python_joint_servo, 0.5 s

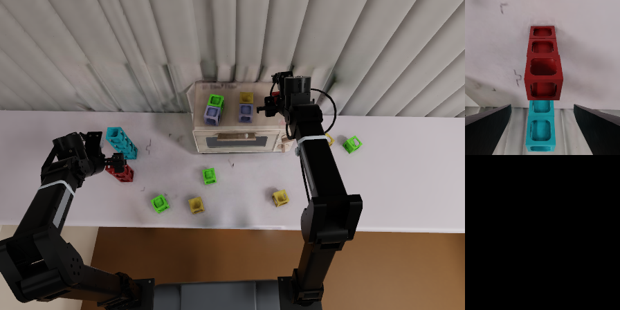R joints 2 114 102 -32 -4 -2, 553 -205 261, 69 9 -72, -12 99 0, 44. L joints 17 96 64 -28 9 16, 395 353 166, 50 0 -87, -1 100 0, 72. Camera 56 -47 960, 41 -1 -91, -1 -100 0
right.servo_j([0.043, 1.989, 1.779, -0.559, -0.065, -0.037])
right.gripper.move(0.044)
left.servo_j([0.290, 1.669, 1.125, -0.481, 0.164, 0.287])
left.gripper.move(0.072)

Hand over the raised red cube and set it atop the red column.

right.servo_j([0.032, 1.758, 1.456, -0.490, -0.312, -0.177])
right.gripper.move(0.025)
left.servo_j([0.277, 1.698, 1.281, -0.786, 0.348, 0.206])
left.gripper.move(0.084)
